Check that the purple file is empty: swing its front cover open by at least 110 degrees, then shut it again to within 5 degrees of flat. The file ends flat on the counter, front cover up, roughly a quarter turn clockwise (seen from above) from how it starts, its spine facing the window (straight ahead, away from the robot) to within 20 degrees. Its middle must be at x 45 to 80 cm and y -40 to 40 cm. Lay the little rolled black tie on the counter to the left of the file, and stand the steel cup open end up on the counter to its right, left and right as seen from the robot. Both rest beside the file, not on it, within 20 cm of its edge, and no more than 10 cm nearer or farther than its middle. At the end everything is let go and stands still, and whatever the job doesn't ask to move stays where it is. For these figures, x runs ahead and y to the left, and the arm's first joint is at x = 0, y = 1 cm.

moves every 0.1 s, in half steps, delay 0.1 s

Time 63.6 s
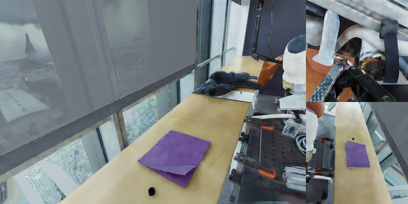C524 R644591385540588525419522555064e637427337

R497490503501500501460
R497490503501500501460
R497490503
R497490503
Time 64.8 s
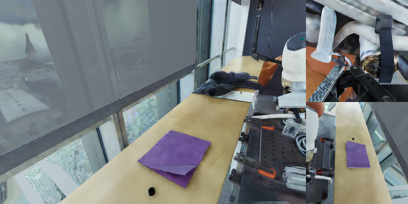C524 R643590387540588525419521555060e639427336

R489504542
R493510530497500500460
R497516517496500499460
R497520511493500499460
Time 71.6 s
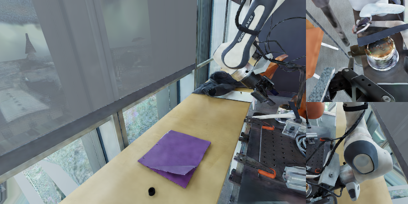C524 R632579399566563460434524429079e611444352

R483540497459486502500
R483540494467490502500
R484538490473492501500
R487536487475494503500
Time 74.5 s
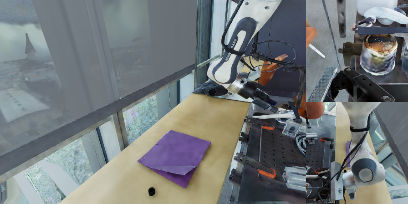C524 R633588396572549451444499417075e604457362

R525510477507502504500
R525510483507502504500
R525508486508502503500
R523508489508502503500
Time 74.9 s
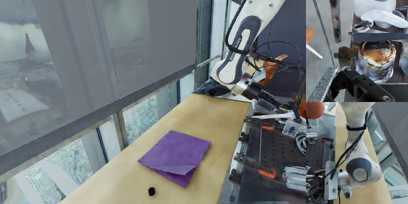C524 R636588393571549450443498418074e605455361

R523508491508502503500
R518506496508500503500
R520506494508500500500
R521508493508500500500
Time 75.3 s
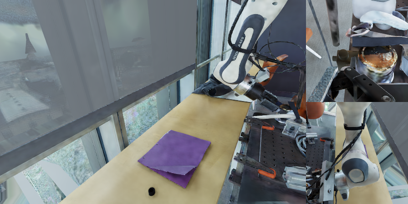C524 R638588391570550449442497418074e606454360

R517508494508498500500
R516508496507498499500
R514508497507498499500
R513508499507498499500
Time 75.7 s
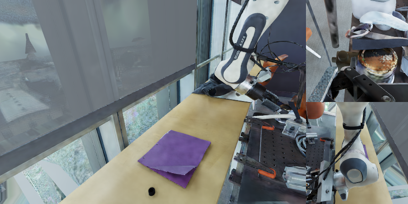C524 R639588390569551449442497419074e607453360

R513508499507498499500
R513508499507498499500
R513506499506498497500
R510504499
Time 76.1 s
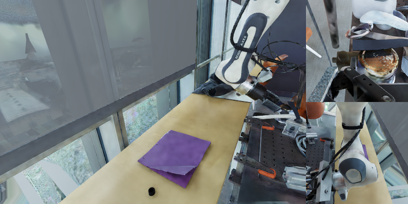C524 R639589390569552450442499419074e607453360

R506500503
R500498506
R497496508
R497496508
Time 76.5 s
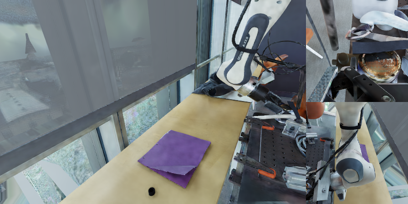C524 R641590389570552451442500418074e607453360

R496496507
R497498506
R497498506
R499500504
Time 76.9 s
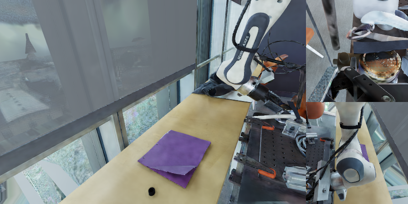C524 R640589390570552451443500418074e607452360

hold
hold
hold
hold
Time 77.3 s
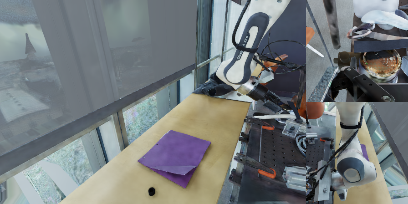C524 R640589390570552451443500418074e607452360

hold
R501500499499500499460
R501500499499500499460
R501500499499500499460
R501500499500500500460
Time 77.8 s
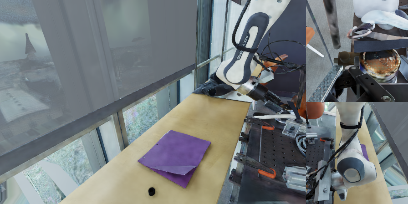C524 R640589390570552451443500418064e607452360

R501500499500500500460
R501500499500500500460
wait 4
R487496510
R472494520
R452482534
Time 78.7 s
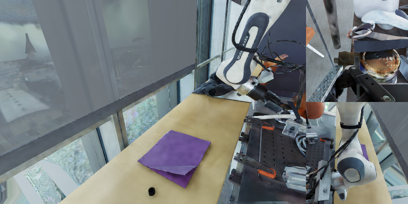C524 R640589391570552452443501418064e607452359

R436474541
R435466537508506503490
R438462528520512506490
R436462524533518510490
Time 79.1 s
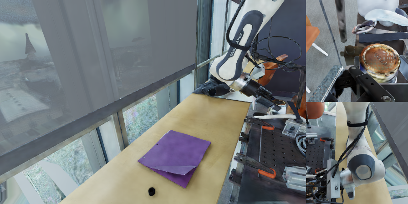C524 R633585397572553454444504417064e606452359

R432460520541524513490
R424464526547524515490
R419472527550524518490
R417482527551524520490
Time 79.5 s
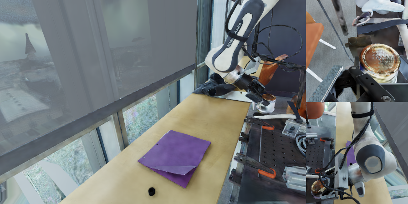C524 R625580403568562461438519424064e608448355

R418490526552524521490
R418496526551524522490
R418500526551522522490
R418504523551522522490
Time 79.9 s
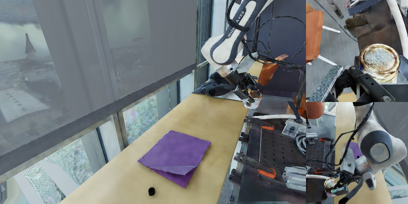C524 R613579410560575473430533436064e609444350

R417508521550522524490
R415514520550520524490
R415516520550520524490
R417520519550518524490
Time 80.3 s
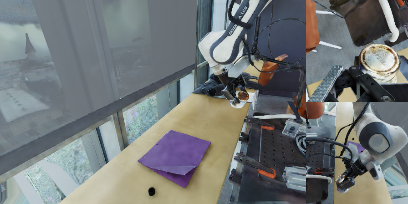C524 R600581415551585489422540453064e609442346

R419524519550518524490
R419528516550518524490
R419532516548518525490
R418540514547518527490
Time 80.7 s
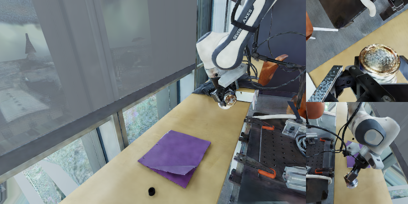C524 R587585418541591507414541470064e606442343

R418546514547518527490
R445536510533514518490
R445540510531514520490
R438544514534514523490
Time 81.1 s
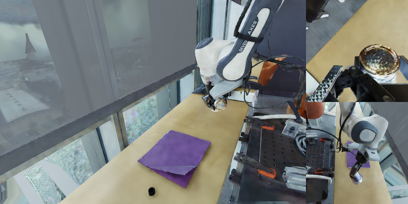C524 R576591419533592523408537486064e600445339

R451534516528512520490
R448544513530512521490
R441550514531516525490
R452540514526512520490
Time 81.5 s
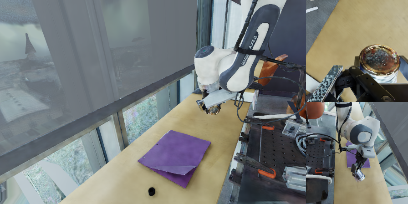C524 R568597420526590535404529497064e592450336

R451552516527514521490
R443560520533516524490
R455548520526512520490
R459556519526512520490
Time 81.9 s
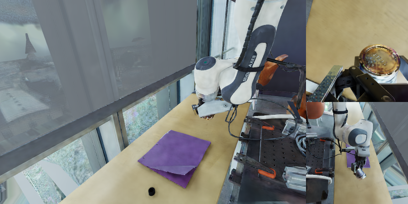C524 R561603421520587545402518508064e583459330

R462558518524514521490
R469548520521512518490
R473548518520512517490
R477544517517512517490
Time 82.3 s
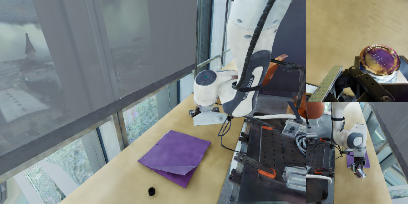C524 R556611421516583553402510515064e575471323

R479540516516510516490
R486530514513508513490
R490528513507504510490
R492524511504504507490
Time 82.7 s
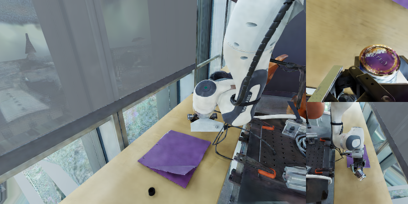C524 R554616422515580558402504520064e571480319

R493522510501502507490
R492522509501502507490
R493524507501502507490
R494526506500502506490
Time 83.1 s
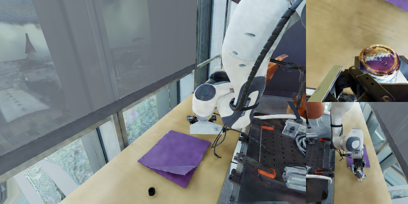C524 R554618423515579560402503520064e570484318

R496524504500502506490
R496518501499502507490
R496516499499504507490
R497512497499504507490
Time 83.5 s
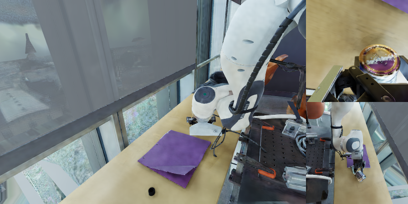C524 R553620424515578560402503520064e569486318

R497510497497504506490
R497510497497502506490
R499510496
R500510497
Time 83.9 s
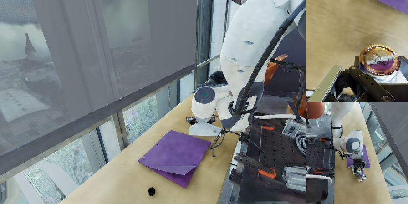C524 R553620424514578560402501521064e569487318

R503508500
R503504500
hold
hold
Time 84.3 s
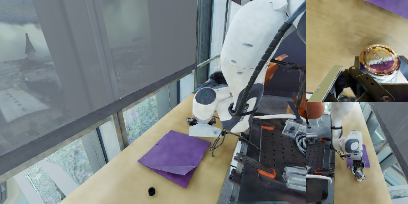C524 R553622423513579560402500521064e569487318

hold
hold
hold
hold
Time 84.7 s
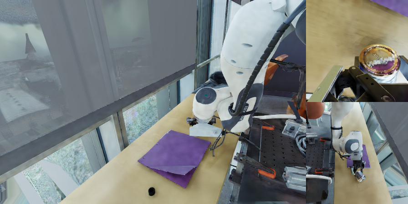C524 R553622424513579560402500521064e569487318

hold
hold
hold
R500498500500502500524
R501498499500502500524
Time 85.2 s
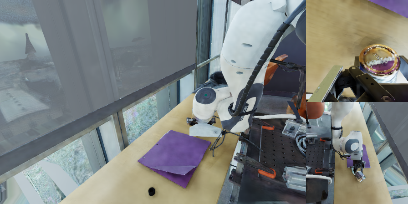C524 R553622424513579560402501520064e569487318

R501498499500502500524
R501498499500500500517
R503500500499500499508
R504500499
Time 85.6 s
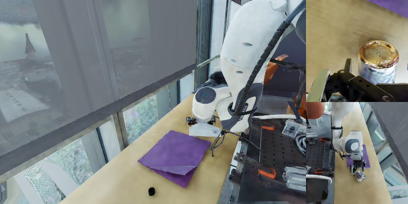C524 R552621424513579560402500521088e569487318

R504500499
hold
hold
hold
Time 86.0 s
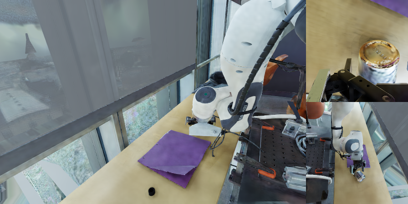C524 R553621424513579559402500520088e569487319

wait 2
R503498500489500503500
R503494500477500506500
R503490503463502509500
R500482508453500510500
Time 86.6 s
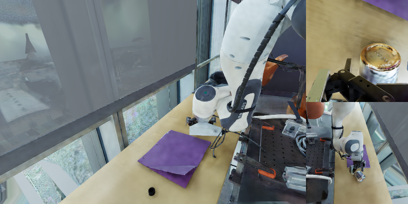C524 R553623423513583555402501521088e571483325

R496474513448500513500
R493470516446500514500
R494472514446500514500
R497484508448498513500
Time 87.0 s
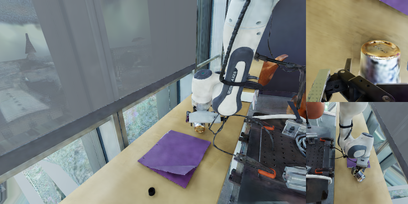C524 R553620424508595530402501522088e586469350

R500500503448498513500
R503518497446500511500
R501534493443504511500
R499544490443504511500
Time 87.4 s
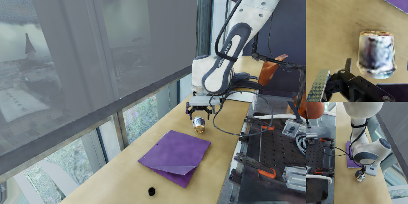C524 R554613427501600504402500519088e606463368

R493554490443506511500
R491564492443506511500
R489570492442506510500
R487572493442508510500
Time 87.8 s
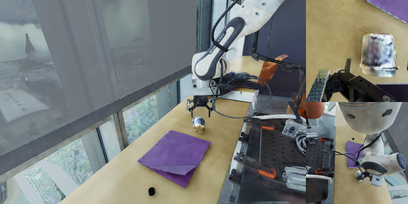C524 R555612427496597477402500518088e617468378

R486572494445508510500
R486572494451508510500
R484570493466508506500
R486566492479510501500
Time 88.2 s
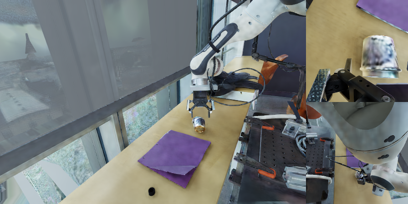C524 R555613428491588454401499517088e621480385

R487562484487508499500
R489556480490508496500
R494552480491508494500
R499552482491508494500
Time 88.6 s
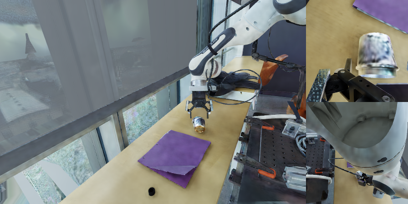C524 R554615429489586450402497517088e621486387

R500550483494508494500
R501540487496506493500
R501526493499504493500
R501508501
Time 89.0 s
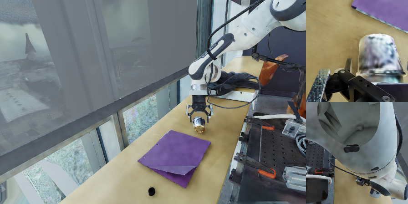C524 R553621426488584447402499520088e621491387

R501496504
R503490503
R506492500
R508494497
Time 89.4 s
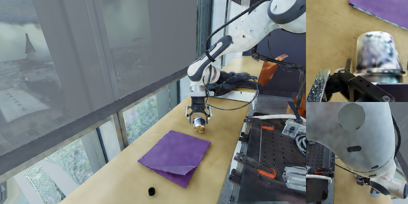C524 R553622427489585448402500521088e619492387

R507494496
R506494494
R504494496
R504494496
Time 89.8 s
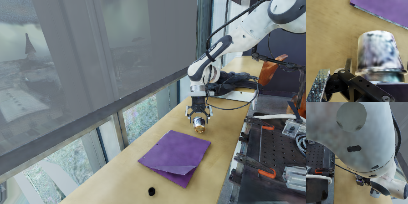C524 R553622427489585448402501521088e619492387

R503496494
R503498494
R504500496
R501500499
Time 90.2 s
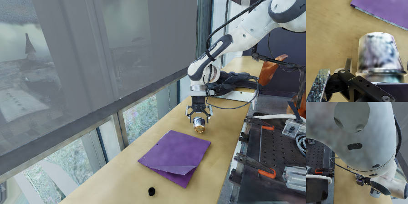C524 R553621426490585448402501521088e619491387

hold
hold
hold
hold
R499502501501500501460
